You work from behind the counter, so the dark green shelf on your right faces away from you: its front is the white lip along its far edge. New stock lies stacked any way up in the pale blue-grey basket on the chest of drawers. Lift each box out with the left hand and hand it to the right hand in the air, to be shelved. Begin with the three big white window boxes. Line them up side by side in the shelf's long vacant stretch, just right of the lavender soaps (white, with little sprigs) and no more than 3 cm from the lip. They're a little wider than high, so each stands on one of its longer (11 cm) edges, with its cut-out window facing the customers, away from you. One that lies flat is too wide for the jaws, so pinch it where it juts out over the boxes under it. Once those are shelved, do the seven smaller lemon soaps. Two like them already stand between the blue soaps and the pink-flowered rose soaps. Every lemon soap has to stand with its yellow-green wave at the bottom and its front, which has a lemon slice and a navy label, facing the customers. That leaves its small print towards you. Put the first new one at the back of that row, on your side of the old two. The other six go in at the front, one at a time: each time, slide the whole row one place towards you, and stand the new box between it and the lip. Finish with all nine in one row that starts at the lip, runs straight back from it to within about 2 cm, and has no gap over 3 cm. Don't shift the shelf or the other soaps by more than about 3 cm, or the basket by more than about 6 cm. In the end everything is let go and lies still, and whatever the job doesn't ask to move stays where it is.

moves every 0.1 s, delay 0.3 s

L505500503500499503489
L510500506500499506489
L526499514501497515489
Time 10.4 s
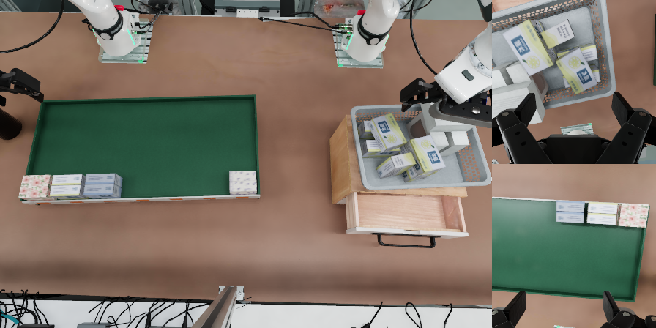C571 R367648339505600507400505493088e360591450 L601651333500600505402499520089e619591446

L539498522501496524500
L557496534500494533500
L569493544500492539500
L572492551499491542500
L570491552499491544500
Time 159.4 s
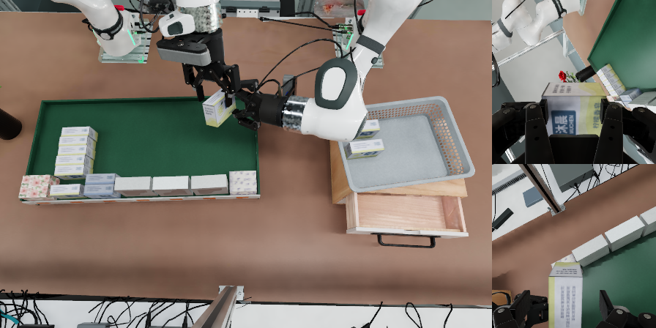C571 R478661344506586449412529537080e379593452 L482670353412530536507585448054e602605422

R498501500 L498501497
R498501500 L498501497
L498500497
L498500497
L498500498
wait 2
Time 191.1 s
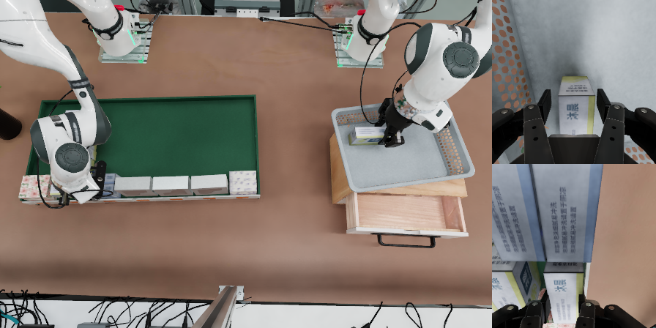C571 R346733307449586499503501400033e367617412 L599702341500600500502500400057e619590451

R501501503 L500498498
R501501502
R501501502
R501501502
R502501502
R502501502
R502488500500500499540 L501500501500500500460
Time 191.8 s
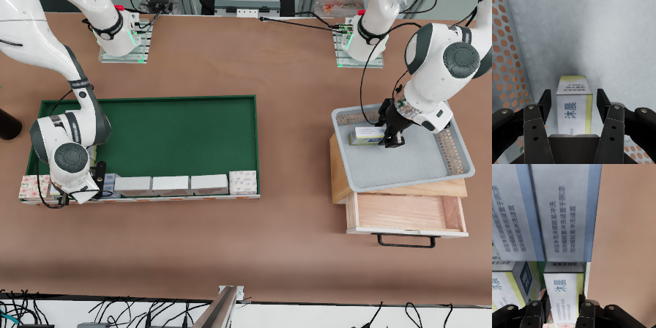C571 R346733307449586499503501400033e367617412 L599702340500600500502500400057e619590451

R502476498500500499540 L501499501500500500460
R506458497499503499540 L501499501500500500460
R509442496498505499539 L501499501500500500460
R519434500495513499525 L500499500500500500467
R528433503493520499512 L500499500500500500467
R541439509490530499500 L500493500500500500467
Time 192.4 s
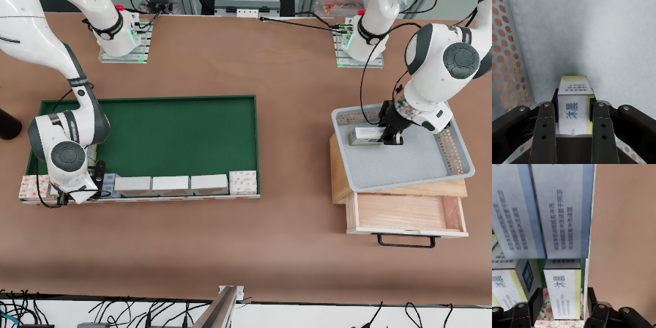C571 R347730307451587499500499400061e368615413 L599702341500600500502500400033e619590450

R550447512488536498500 L500488500
R556452514486540498500 L500472500
R557455514485543498500 L500458500
R556455515485544498500 L496444501
R555453515485544497500 L492435502498500501490
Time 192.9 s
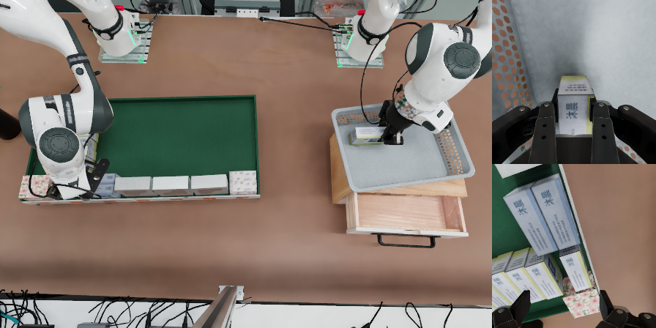C571 R361710310455589504468488406080e371610418 L599701340500600501502501400033e619590451

R554452515484544497500 L478439503497499503490
R554451515484545497500 L463447504497499504490
R554451516484545497500 L442464504496498506490
R554452516485545497500 L426479503496497507490
R554452516485544497500 L414490502496496508490
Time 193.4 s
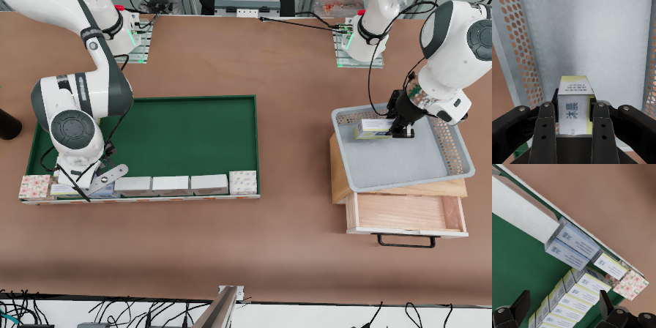C571 R385697317464593509422475442080e377609422 L596683339499600501501501400033e620590453

R554452516485544497500 L408496499496496508490
R554453516485544498500 L406500495496495509490
R554453517485545497500 L406502491496495509490
R555453518485545497500 L406503488496495510490
R554453518484545497500 L405503487496495510490
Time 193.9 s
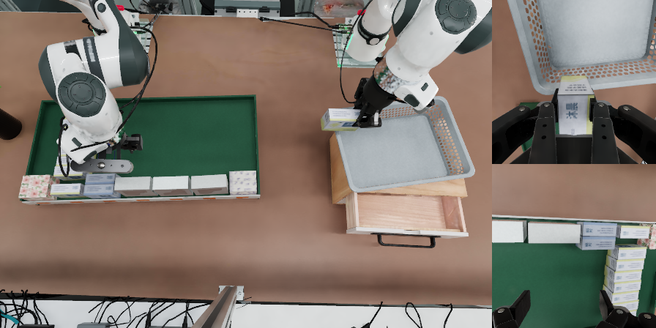C571 R409683323474596507403474500080e381606426 L568676341489599497503497400033e617590454

R554452518484544497500 L404502487496495510490
R554453518485544497500 L404501488496495510490
R554453517485544497500 L403500488496496510490
R553454517485544497500 L402499488496496511490
R550458514485542497500 L401499488496496511490
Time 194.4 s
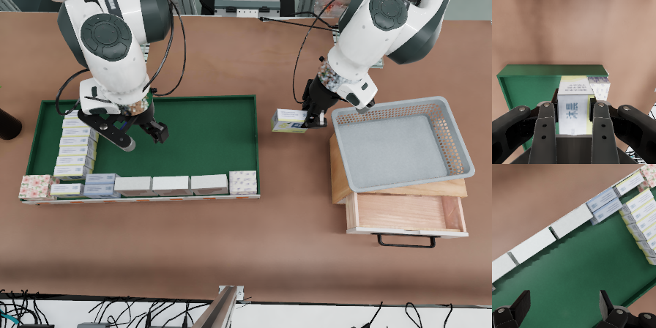C571 R432669330481598499420485558080e385604432 L533677340478597492506494400033e610592447

R547461512486540498500 L400499487497495511490
R536473507488534499500 L405499487497495510490
R527484500489529501500 L410499486496496510490
R513501492491520502500 L424498486496496508490
R502513487493514504500 L437498485496496506490
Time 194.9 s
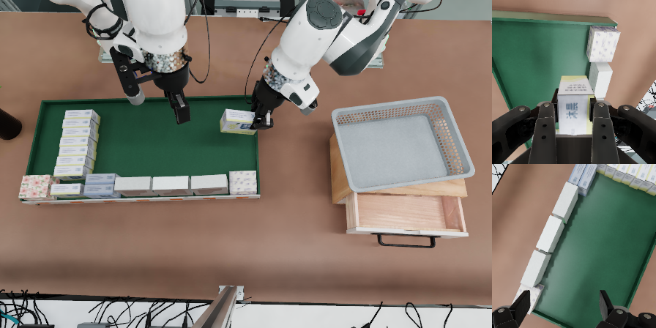C571 R455655339486599491462503592080e390603437 L498678340466593488510491401033e599598437

R493522483495507504500 L455496486496497504490
R487527483496504504500 L468494486496497503490
R485527485496501504500 L482493488496497502490
R484524488496501504500 L491493489496497501490
R485517492496500504500 L495493491496497500490
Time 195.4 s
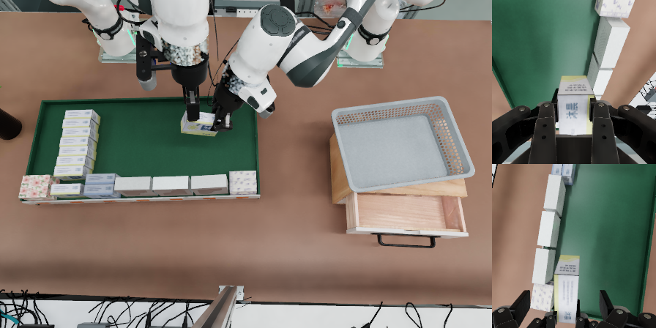C571 R462658340485598489484509598080e394605437 L473680339458590487513491401033e589606429

R486510494497500504500 L497493492496498500490
R486502495497500504500 L497494493497498500490
R487497496497500503500 L497495494497498500490
R488494495496499503500 L497496495497498500490
R488492495496499503500 L497498497
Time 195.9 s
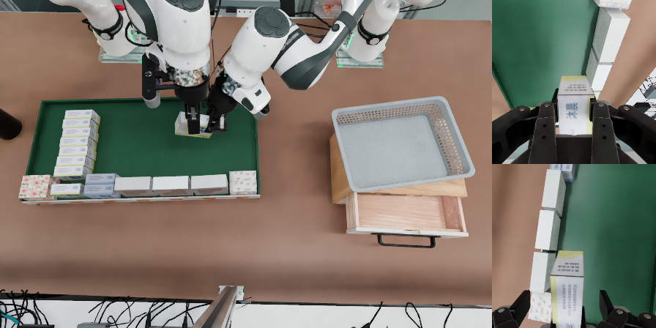C571 R461670337484598489485509598080e393605437 L470679338457589486513491401033e587608428

R488492496496499503500 L497499499
R488491496497499503500 L499500499
R488491496497499504500
R491492497497500503500
R494495499
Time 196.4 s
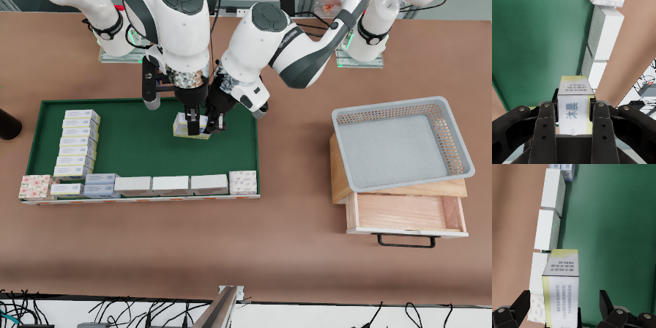C571 R460671337484598488485510598080e393605437 L469678337458589482515488402033e587608428

R497498501
R499500502
R500501502
R500501501
hold
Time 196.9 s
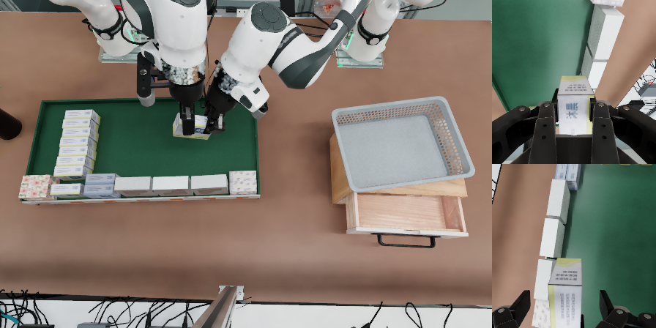C571 R457668336482597485484512598080e392604438 L469678336458589482515488402033e586608428

hold
hold
hold
hold
hold
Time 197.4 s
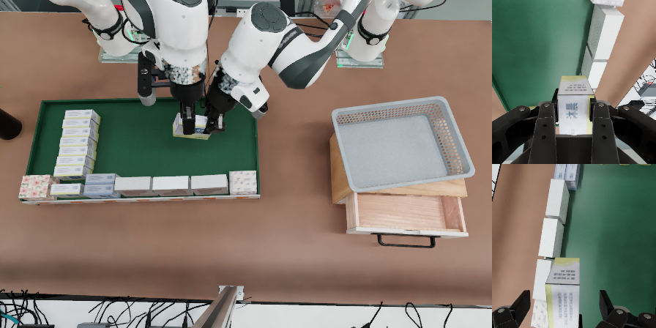C571 R458668336482597485485512598080e392603438 L469678336458589482515488402033e586608427

hold
R501500499503500500460
R501500499505500501460
R502500498505500500460
R506500495504499499460
R508503495503499499460
R509504497503498499460
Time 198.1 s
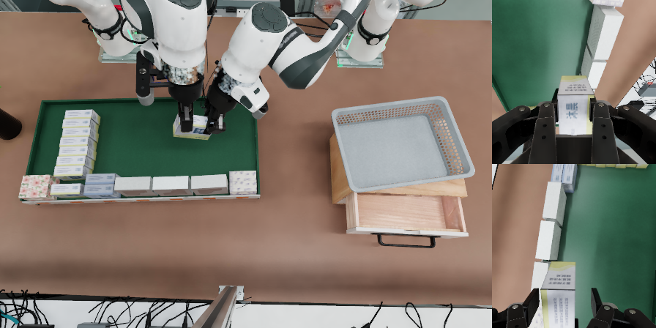C571 R456668337480597487486510598055e392604438 L469678336458589482515488402033e586608427

R509505498503498499467
R509505499503498499467
R508504500503498498467
R506503500502499498490 L498499501
R505502501 L497498502
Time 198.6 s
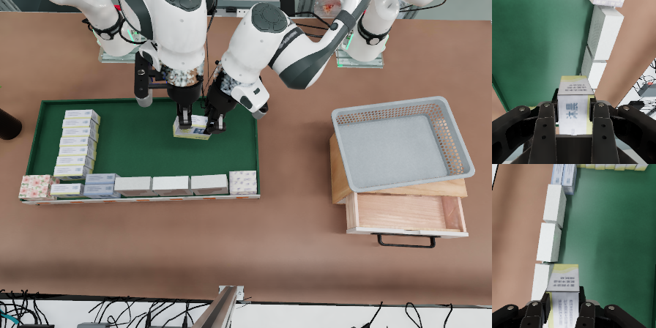C571 R456668336479597488486509599033e393605437 L469678336458589482515488402033e586608427

R504501502 L496497502
R504500502 L496497503
R504500502 L496497503
R504500502 L496497502
R504500502 L496496502500501501524
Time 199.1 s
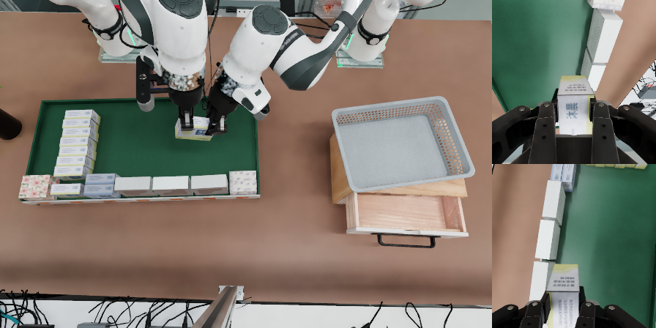C571 R457669335480598490485507599033e394606435 L470679336459589483516488402033e586608427

R504500502 L496496502500501501524
R504500502 L498492503500501501524
R502499500 L502489505500501501519
R491498494 L516483507501500499506
R482498490498501499490 L528476508
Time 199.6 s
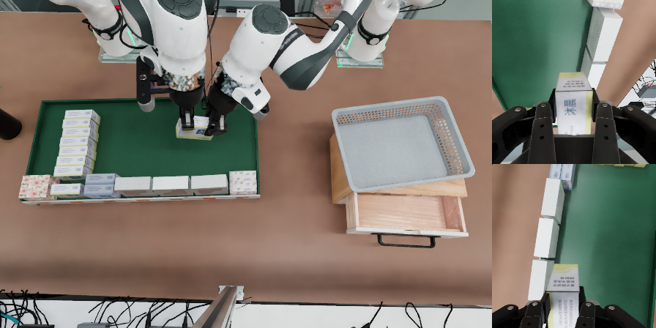C571 R458669336482598491485506599033e394606435 L469678336458589482516488402045e587608427

R462502482498502497490 L547469509502500498500
R444507477499502495490 L564466511503500497500
R423513473501502493490 L579473512504500497500
R409516474502503491490 L586480514505500497500
R403517476502503490490 L580490516505501498500
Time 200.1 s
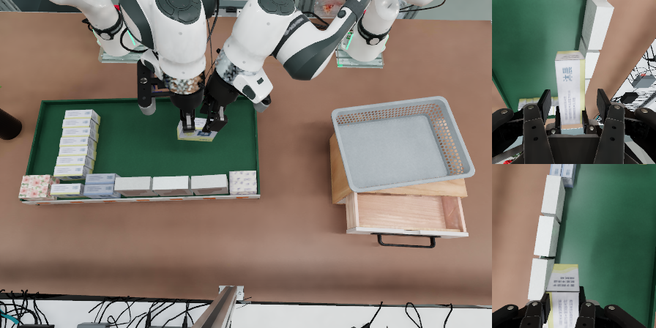C571 R456671334483598491485506599033e393606435 L471667335456587479516485402058e589605430

R402517478502503490490 L572498517505501498500
R405518480502502490490 L555504518505501499500
R409518481502502490490 L541508517506500499500
R411519480501502490490 L527510517506501499500
R412519478501503490490 L518511516506501500500
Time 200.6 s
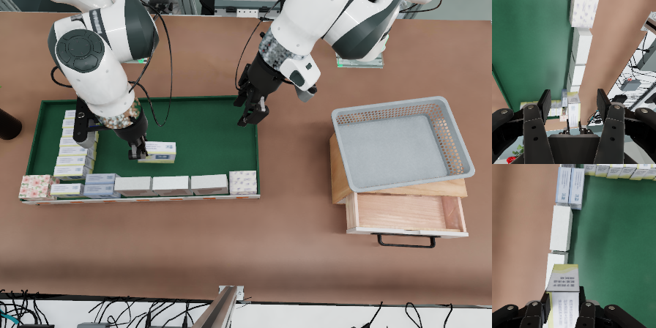C571 R425678319492600494489505599033e381602433 L494655333457588478516483403058e601597439

R413519477501503490490 L514511514505501500500
R413519474501503490490 L513511513505501500500
R413521470501503490490 L513510513505501500500
R413522466501503491490 L513509512505501500500
R414522464502503492490 L512508511504500500500
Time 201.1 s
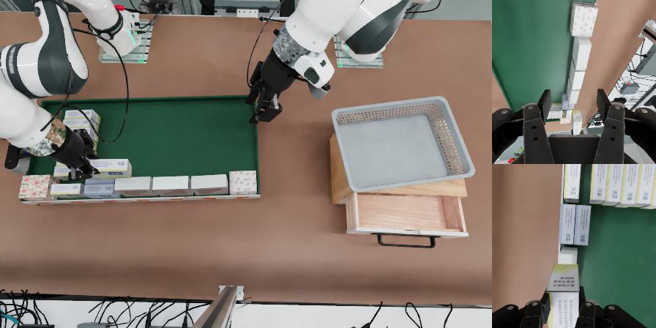C571 R392685310506600498492503600033e371602430 L500655335458588479516484403058e604595442

R416522463503502492490 L510504508
R425526466503502493490 L505502505
R432531468502501494490 L502500503
R447540474502501496490
R460547479501501497490 L498500498
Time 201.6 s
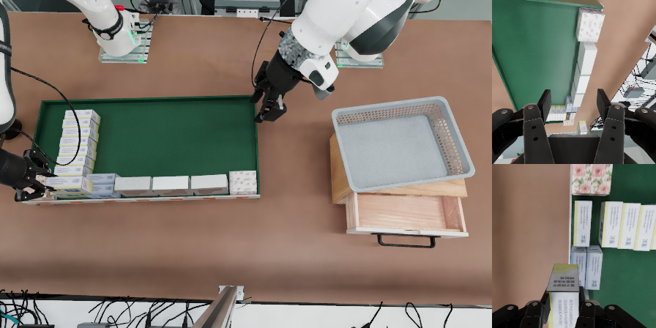C571 R360694300519598500495501600033e363610418 L503658337458589482516488402058e605594444

R476551486 L497500498
R487552491 L497500498
R493545494 L497500498
R496538496 L497500498
R496525498 L497500498
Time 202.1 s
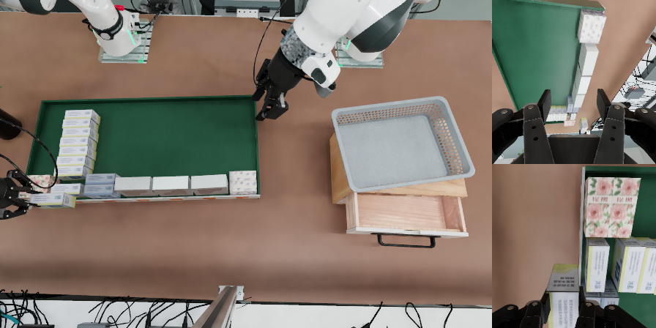C571 R343711293525597502496499600033e355624406 L503657338458589482516488402058e606593445

R495516500 L497500498
R494506502 L497500498
R494499502 L497500498
R494497503 L497500498
R494496503 L497500498
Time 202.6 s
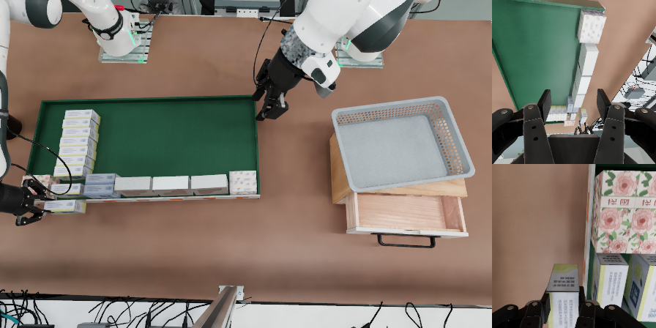C571 R343725291524597502496499600033e355630402 L503657338458589482516488402058e606593445

R494496503 L497500498
R494496503 L497500498
R495496504 L497500498
R497497505 L498500498
R499497505 L498500498
R501497504 L499501498
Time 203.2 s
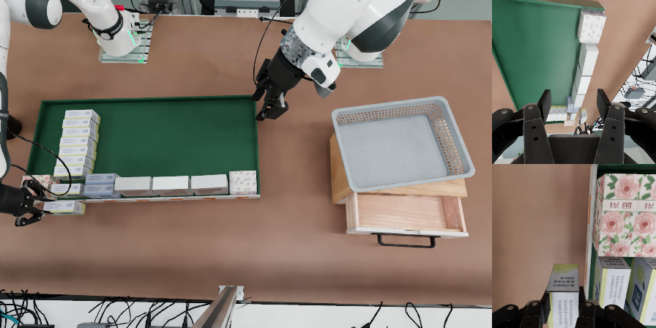C571 R342726290524597501496500600033e355630402 L503657338458589482516488402058e606593445

R502498503
R501499501
hold
hold
R499502499
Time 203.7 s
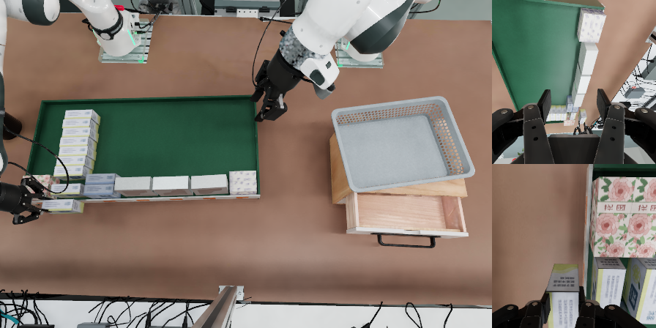C571 R341725292525597501497500600033e354628403 L503658338457589483516488402058e605594444

R499502499
R499501499
R499501499
R499501499
R499501499
R499501499
R499501499
R499501499
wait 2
R498502501
R497502504
R495503511501500502490
R493504518
R493503528
R494500536501500502490
R496496543
R498493547
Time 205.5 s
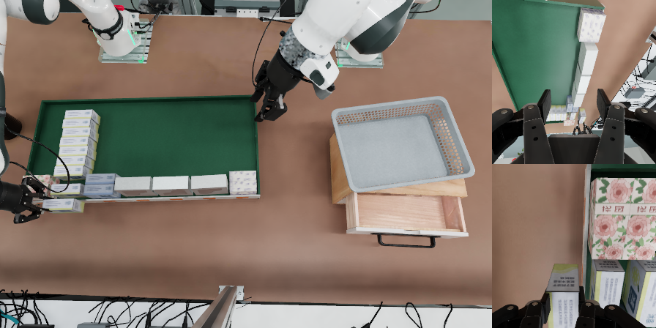C571 R341726293525597501497500600033e355627404 L503658338457589483516488402058e605594444

R500492549
R500492551
R500493551
R500494550
R500495545
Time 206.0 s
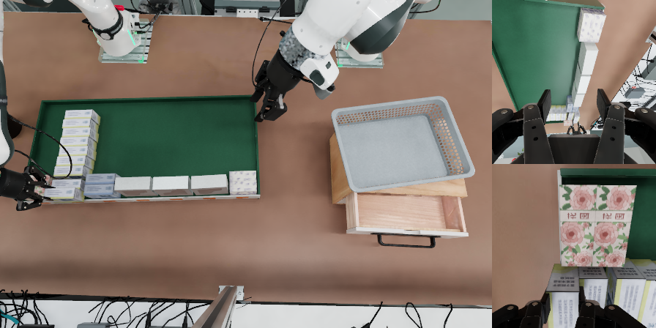C571 R339727303523597501497500600033e356619409 L503658338457589483516488402058e605594444

R501496541
R501496531
R500496524
R500496517
R500497512
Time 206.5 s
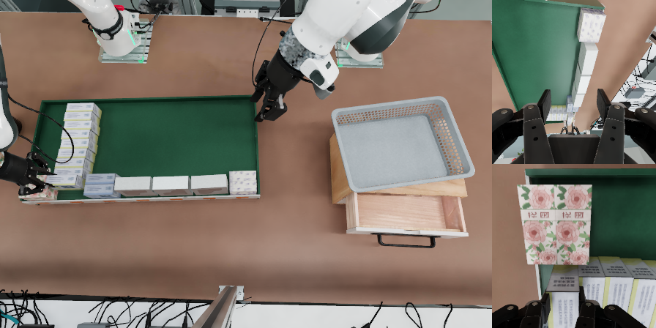C571 R339727313523597499498501600033e357611416 L503658338457589483516488402058e605594444

R500497506
R500497500
R500497493
R500497487
R500498482
R499499479
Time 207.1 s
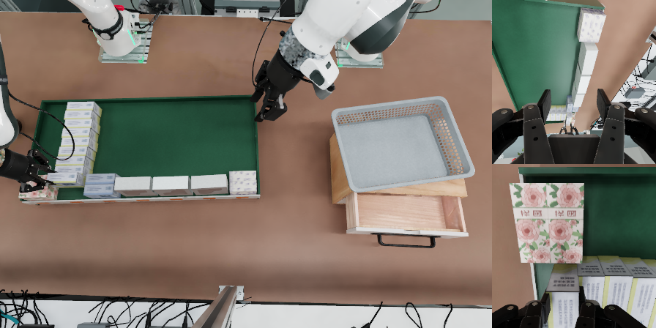C571 R339726314523597499498501600033e357610417 L503658338457589483516488402058e605594444

R498500481
R498501485
R497500490
R497499494502502500490
R497498496502503500490
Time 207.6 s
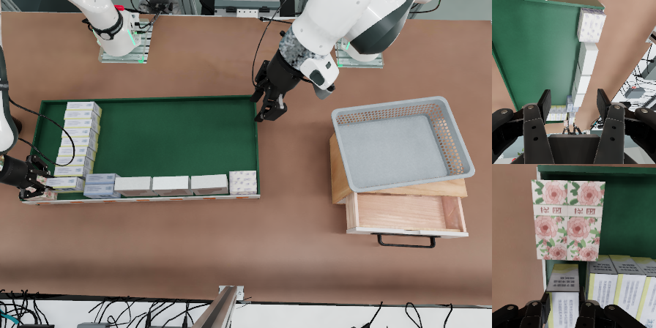C571 R340726309523597500495501600033e358613415 L503658338457589483516488402058e605594444

R498497498502503499490
R498497498502503499490
R498497498502503499490
R498498498
R498499498
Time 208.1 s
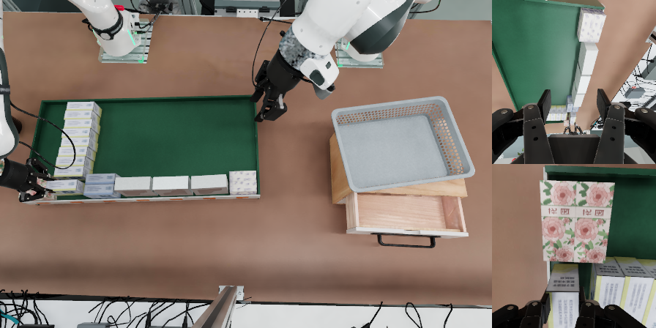C571 R340727308522598500495501600033e358614413 L503658338457589483516488402058e605594444

hold
hold
hold
R502500500
hold
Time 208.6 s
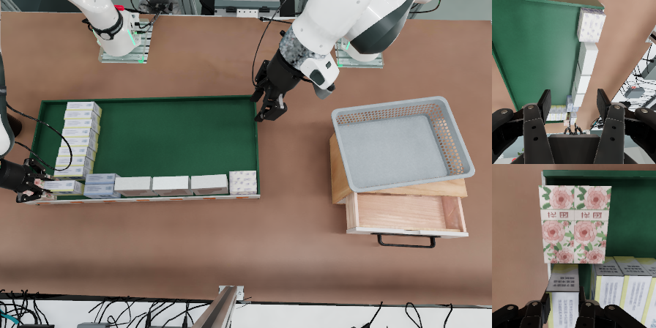C571 R339726307523597501497500600033e357615413 L503657338457589482516488402058e605594444

hold
hold
hold
R500500501
R500501501
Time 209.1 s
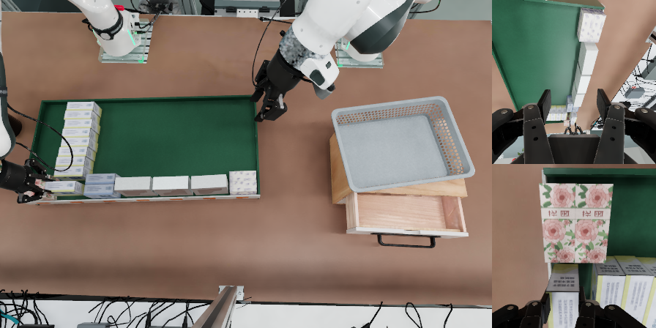C571 R339726307523597501497499600033e357615412 L503658338457589483516488402058e605594444

R500505500500500499490
R500509500
R500515500500500498490
R500520500
R501521499
R501521497
R502516495
R502512494497499499490
R502507494497499498490
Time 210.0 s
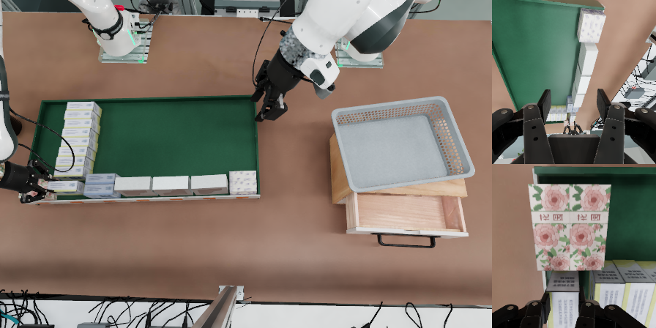C571 R339731308524597503498497600033e356617411 L503658338458589482516488402058e605594444

R502504494497499498490
R502502494497499498490
R502502494497499498490
R502502494497499498490
R502502495497499498490
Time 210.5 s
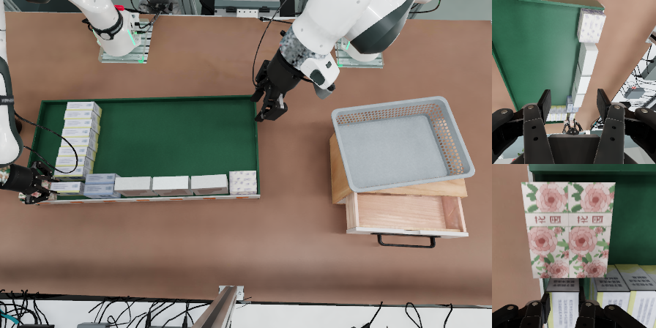C571 R339734308523597504498497600033e356618410 L503658338458589482516488402058e605594444

R501502496497499499490
R499502497
R499502499
hold
hold
R500501502
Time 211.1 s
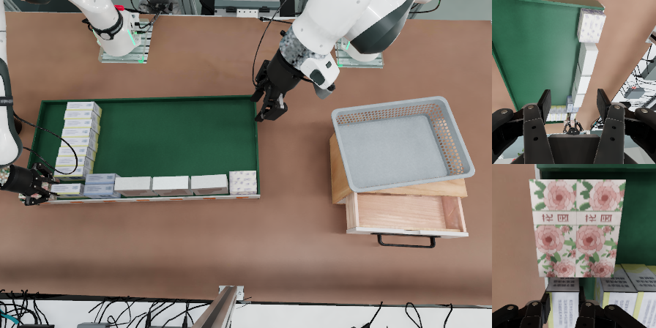C571 R339734307525597501497499600033e356619410 L503658338458589482516488402058e605594444

R499500503
R499498503
R499498505
R500498506
R500499506
R501500506
R501500506
R501501506
R501501506
R501501506
R501501506
R501501506
R501501506
R501501506
R501501506
R501501506
R501501506
R501501505
R500501504
